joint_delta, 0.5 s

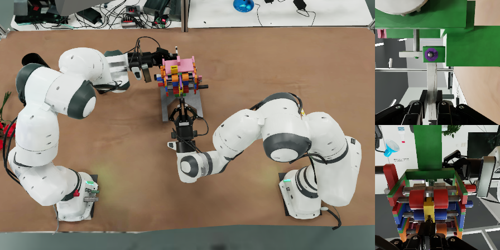R joints 64 42 21 -118 -119 63 -28, 331 24 248, 93 8 36, -8 100 1, 11. L joints -46 34 25 -112 -123 99 -128, 578 57 239, 11 -99 -2, -1 2 -100, 14. Camera -177 3 1172, 39 0 -92, -1 -100 0

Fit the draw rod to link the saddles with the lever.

R496501497503495505500489 L500500500500500500500487
